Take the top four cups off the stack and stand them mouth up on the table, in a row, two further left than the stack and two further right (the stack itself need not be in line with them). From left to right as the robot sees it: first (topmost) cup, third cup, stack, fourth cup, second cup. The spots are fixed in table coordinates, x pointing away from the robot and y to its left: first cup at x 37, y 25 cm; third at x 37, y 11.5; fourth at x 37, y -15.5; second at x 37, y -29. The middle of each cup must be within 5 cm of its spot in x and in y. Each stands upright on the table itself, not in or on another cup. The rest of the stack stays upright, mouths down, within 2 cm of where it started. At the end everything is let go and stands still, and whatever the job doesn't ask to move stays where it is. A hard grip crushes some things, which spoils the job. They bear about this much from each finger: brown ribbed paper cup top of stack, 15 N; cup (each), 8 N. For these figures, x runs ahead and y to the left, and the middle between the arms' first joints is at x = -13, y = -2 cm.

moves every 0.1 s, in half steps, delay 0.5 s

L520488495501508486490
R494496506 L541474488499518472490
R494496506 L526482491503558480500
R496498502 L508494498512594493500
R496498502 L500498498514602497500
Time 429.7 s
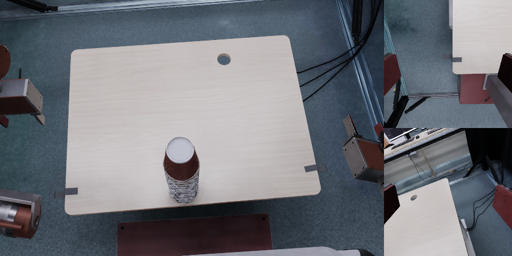C568 R605717340497535594594532492085e567699198 L395722344502600497600498505084e388697284

R496498504 L498498496514604497500e410476494
L498498498514602497500e414470494
L498498498514604497500
L498498498514604497500
L498498496514602497500
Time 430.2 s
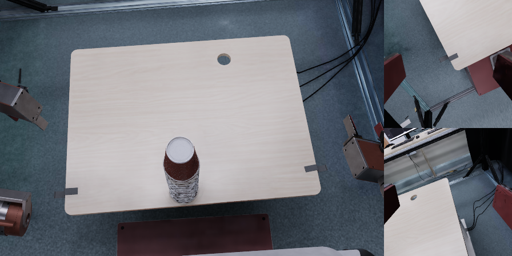C568 R605718340496535594594532492085e567699197 L400719342514599496582486445076e380695284

L498498496508556498500
L498498498500510500500
hold
hold
hold
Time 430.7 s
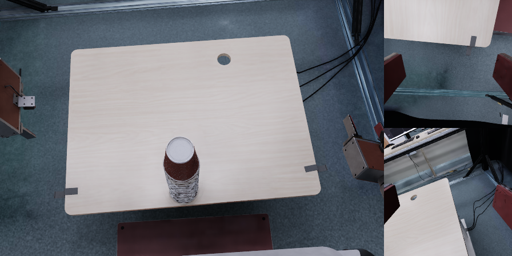C568 R605718340496535594594532492085e567699197 L400719342515599497496497400076e363689283

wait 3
L508506496498502496500e504506498
L527522485489506485500e520518493
L553540473480510469500e541532488
L582552458472512451500e559546479
L609552445467514434500e576554472
L629544438468512420500e588556466
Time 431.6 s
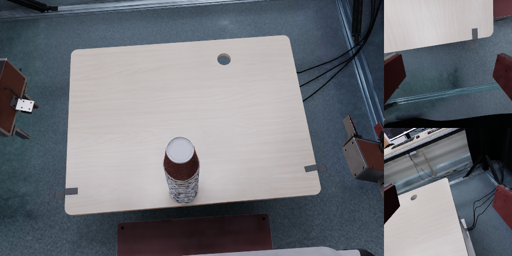C568 R605718340496535594594532492085e567699197 L400719342515599496490497400076e362688282

L649526435471508404500e602558455
L653504436475500395500e611554449
L645482445481490393500e611546445
L632464459485478393500e613536442
L605458473489468403500e605526445
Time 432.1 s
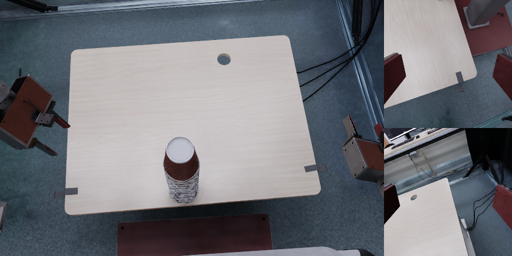C568 R605718340496535594594532492085e567699197 L424731330558575469472483406076e377698276

L579458484490464415500e595516449
L557462491490464429500e582508458
L536474496491470449500e562504467
L520488497495482472500e533502482
L508494500499492488500e512500493
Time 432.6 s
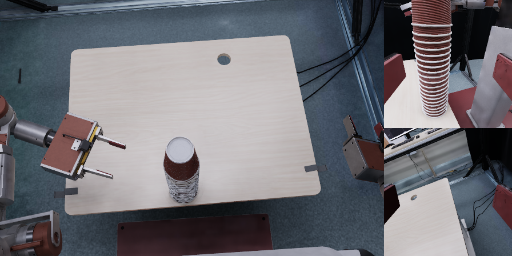C568 R605718340496535594594532492085e567699197 L459726318596488475474499403076e403709264

hold
hold
hold
hold
L534478498500500502509
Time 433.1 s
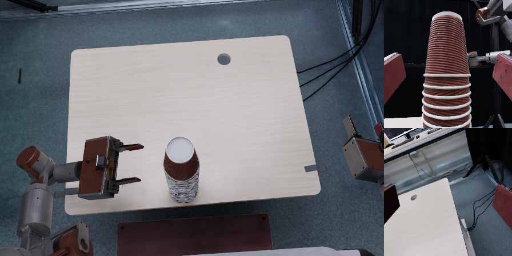C568 R605718340496535594594532492085e567699197 L468720316587450497496500400076e419711255

L566456497500500502509
L580450496
L580450498e540500462
L568456497e518506463
L554464495
L540474498
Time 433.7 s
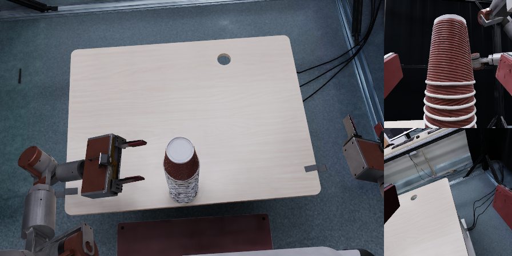C568 R605718340496535594594532492085e567699197 L475715317587451498497500400084e423710252

L526484497e489508485
L512492499e477510489
hold
hold
hold
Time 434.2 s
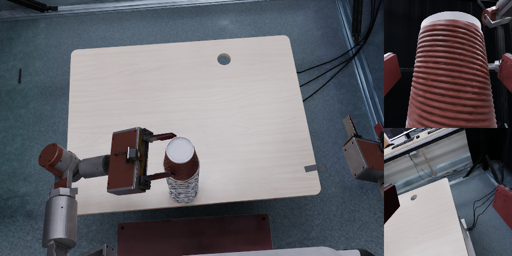C568 R605718340496535594594532492085e567699197 L491705316587450498497500400084e433710245

hold
R494500498510488504489 L502498500
R488502497520476509489 L504498498500500498500
R484508493521472511500e634516455 L504498498e468510494
R476508491521470513500e609512473 Le456514492
R479508489521472511500 L502502496498502500483
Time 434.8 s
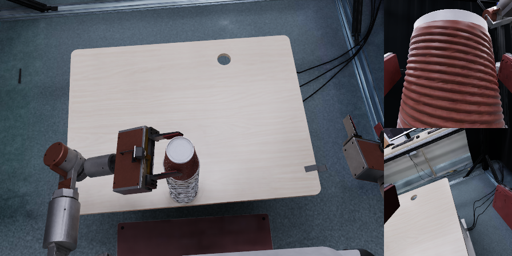C568 R605718340496535594594532492085e571699196 L493704316587451497497500400084e431711243

R478506493521472513500 L502500500500500500483
R476506493521472513500 L502498500500500500493e464508498
R476506493521472511500 Le452510498
R474506493521472513500 L498492498
R476504493523472513500 L498478500
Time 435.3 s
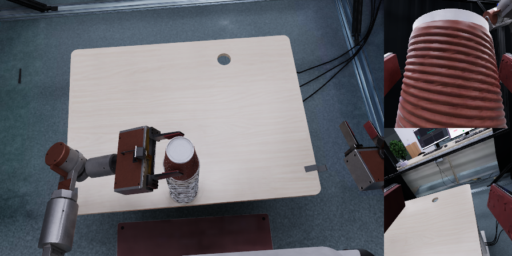C568 R599719338470514594589540523074e591703192 L494703316586450498497500400074e426713242

R449476485523472511500 L500440500e471508483
R423448476523472511500 L500404500e463510478
R413442472521472511500 L498396498
R413442472521470511500 L500392498
R413442474521472511500 L483416527e459502528
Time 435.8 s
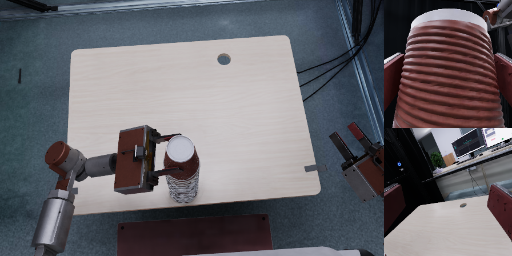C568 R592721336445490583574541553074e597707200 L493701316587450498497499400070e420714241

R411442472523472511500 L465434554e437498559
R411440472523470511500 L452440570486508501500
R413440472521470511500 L450440576474516503500
R451466484532496496500 L470466547444534503500
R488490497545520480500 L491490512416550504500
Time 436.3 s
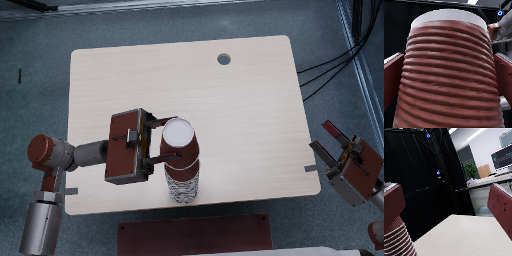C568 R569706329428469561552534578074e597710208 L493675318586449498497499400070e414715241

R500500500525514487500 L500502500410552504500
R500500500504502496500 L500500500410552504500
L500500500410554504500
Re490500503 L498500500412552504500
Re490500503 L500502500410552504500
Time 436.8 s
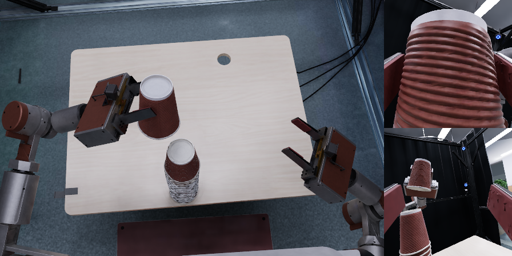C568 R553695324421455542544507590074e593712215 L484664331586450498472457414070e399712255

L500502500410552504500
L498500500410552504500
L498500500408554505500
L500500502410554504500
L500500502412552504500
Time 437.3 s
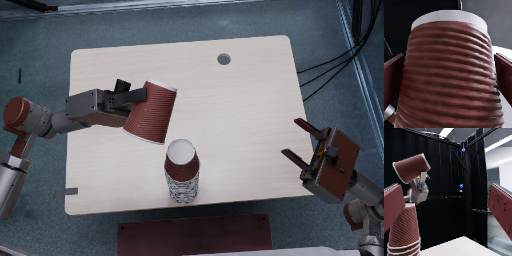C568 R554696323421456542545505589074e592712215 L484664331586450498449414499070e384709260

L498500500452528504500
L498500502492504502500
hold
hold
R492510500e494500502
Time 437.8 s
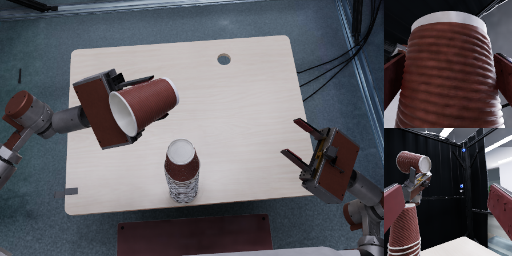C568 R553696323421456542545505589074e592712215 L484664331586450497476454586070e371702267

R468538494502498502500e486500505
R435572483e476498507
R407590469504494502500e468498508
R390594454504492502500e463498514
R387584444504492504500e461496512
R391572436504492504500e465496512
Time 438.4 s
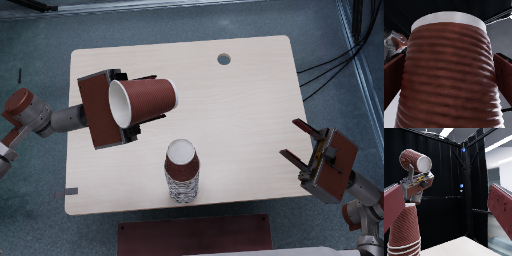C568 R551699323421455542545504589074e590712216 L484664332587450497478457588070e368700269

R413550444504494504500e471496511
R446528463502496502500e484498507
R481508487e494500506
hold
hold
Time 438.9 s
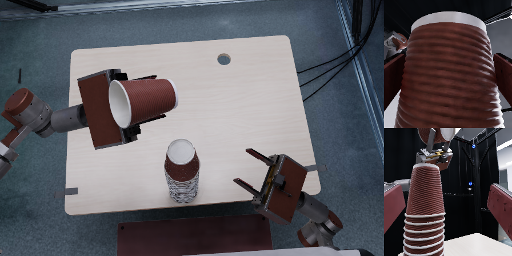C568 R524723310420452535540501592074e582712218 L484664331587450497478457588070e368700269

hold
hold
L501532514494498508500e496500498
L497618554475490527500e480496491
L477728591451478550500e461490482
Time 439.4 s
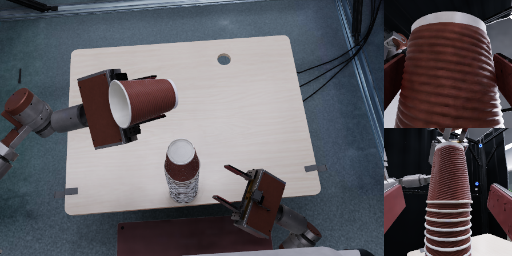C568 R517726306419451533538501593074e579711219 L484664331587450497478457588070e367700269

L433822605436466569500e447484475
L445704559462478544500e467490484
L406710543464476542500e467488484
L323814551445460563500e451480480
L369708523466472544500e465486484
L364664505474476539500e469486486
L324690499468468544500e467484486
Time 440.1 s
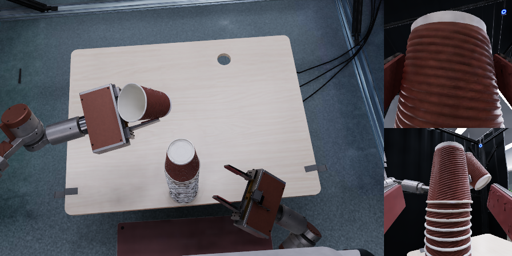C568 R517726306419451533538501593074e579711219 L475717350596492526473483595070e359697265

L352640493478476535500e473486487
L444546495493492512500e490496496
L492508500
hold
hold
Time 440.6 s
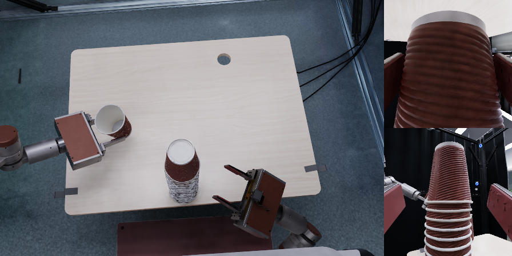C568 R517726306419451533538501593074e579711219 L433777356576545546448500586070e351694262

hold
R498498502502500502510 L500506500
R494496504502500502510 L500514500
R490492505 L500510498500500500515
R486490507 L500502498500500500515
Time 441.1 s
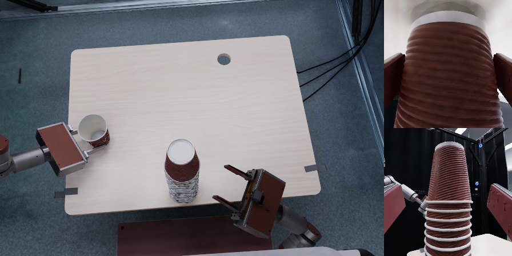C568 R517726306419451533538501593074e579711219 L426782356572550548445499584070e349693261

R482488509 L496496498500500500505
R482486509e504502498 L494494498
R463472518e496500498 L475476485
R449460525 L455456472
R444456529 L448452465
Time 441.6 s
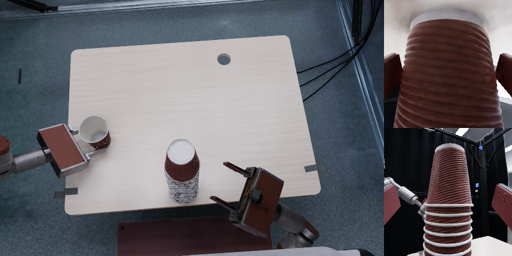C568 R515725306420450533538500593083e578711220 L427784355572550547446499584084e349693260

R443456527 L446456465
R449460523 L451462470
R459466518e496500506 L461468476
R471478513e510506504 L475476483
R480486505 L483486489
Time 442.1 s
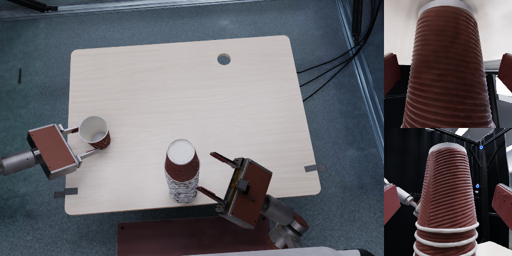C568 R504717312420450533538500593083e574710220 L419776351573550547446499584084e341688256

R492494504 L490494494
L496498498
hold
hold
hold
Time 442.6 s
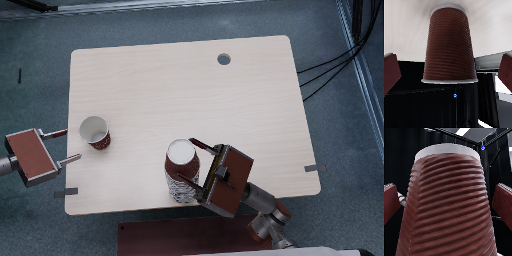C568 R494709316420450533538500593083e570709222 L410768345572550547446499584084e331680250

R498498500 L504500496
R496498502498500498500 L506500490
L509498482
R498498500e520508501 L511498479
Re524510503 L511500475
R500500500 L511500475
L513498475
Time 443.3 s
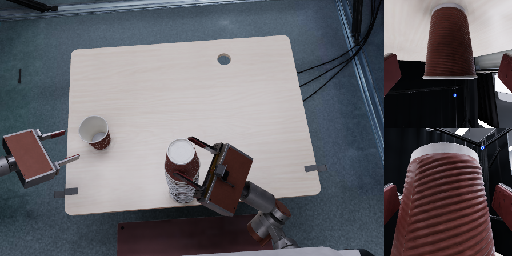C568 R494709317420450533538500593083e571709222 L411768344572550547446499584084e330679248

R498500500 L513498475
R498500500 L513498477512508495500
Re518508505 L513496477525518487500
R498498500500500500484e522508505 L515498473527518483500
R496500498500498500484 L517498475529516483500
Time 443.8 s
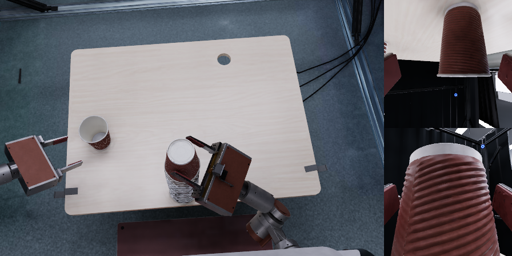C568 R493708317420451533538501593083e574710221 L414767338572550548445499584084e330681244

R500500500500500500493 L517496475529514485500
L517494477529514483500
R498488500 L515496477531512484500
R500476502e522506497 L515494479531510484500
R500460500500500500507e524506491 L541474474531510484500
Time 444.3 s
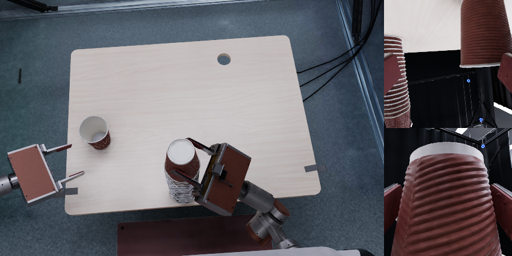C568 R492708317419451533537501593071e576711221 L417766331583533545457485589084e339690236

R500448498 L565452473533510484500
R500442498 L576448470533508482500
R500442498 L574450472533508482500
R500440498 L575450474533506482500
R498440500e520504495 L575452476531504484500
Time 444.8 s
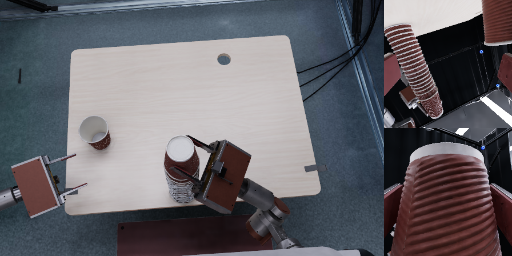C568 R492704317420451533538500593070e577711221 L422765325590511541464467587084e352701234

R498442498e522506499 L575450480531504482500
R500444498 L573450480533502482500
R513442527 L575446484531500482500
R527440555 L577440484531500480500
R536440572488492505500 L575438488531500480500
